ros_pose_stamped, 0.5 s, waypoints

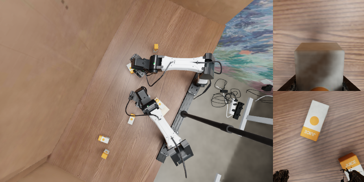R 442 -125 139, 35 -3 -93, -23 -97 -6, 61. L 345 60 89, 29 -4 -96, 2 -100 4, 36. Camera 366 72 964, 3 -6 -100, -90 -44 0
right_pose: {position: {x: 0.4415, y: -0.1249, z: 0.1388}, orientation: {x: -0.976, y: 0.118, z: -0.180, w: 0.008}}
right_gripper: {position: 0.0614}
left_pose: {position: {x: 0.3455, y: 0.0605, z: 0.0892}, orientation: {x: 0.989, y: 0.011, z: 0.147, w: 0.020}}
left_gripper: {position: 0.0359}

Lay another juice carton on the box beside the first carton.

right_pose: {position: {x: 0.4983, y: -0.0995, z: 0.1066}, orientation: {x: -0.953, y: 0.266, z: -0.142, w: 0.004}}
right_gripper: {position: 0.0609}
left_pose: {position: {x: 0.1838, y: 0.1268, z: 0.1392}, orientation: {x: 0.966, y: -0.145, z: 0.202, w: 0.069}}
left_gripper: {position: 0.0256}
